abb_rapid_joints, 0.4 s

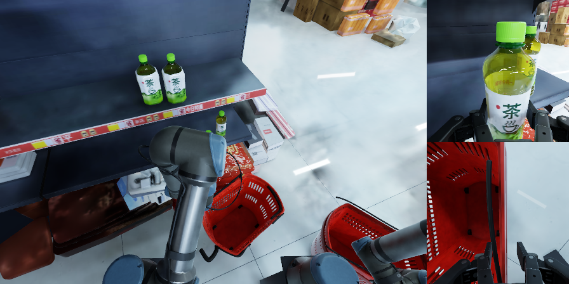R joints -162 -136 -143 17 97 57, 19 -695 435, 13 -10 -99, -77 62 -16, 42. L joints -106 -142 -124 66 104 -5, 597 65 654, 95 -3 -31, -3 -100 0, 56. Camera -63 72 1517, 63 -3 -78, -2 -100 3
T_ROB_R: MoveAbsJ [-161.8,-136.2,-143.3,17.0,96.6,57.2], vmax, fine, tool0;
T_ROB_R: g_MoveTo 42.4;
T_ROB_L: MoveAbsJ [-105.8,-142.1,-124.0,66.1,104.3,-4.6], vmax, fine, tool0;
T_ROB_L: g_MoveTo 56.4;

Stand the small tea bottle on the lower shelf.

T_ROB_R: g_MoveTo 41.9;
T_ROB_L: MoveAbsJ [-103.4,-142.9,-120.2,66.1,103.5,-3.8], vmax, fine, tool0;
T_ROB_L: g_MoveTo 16.0;
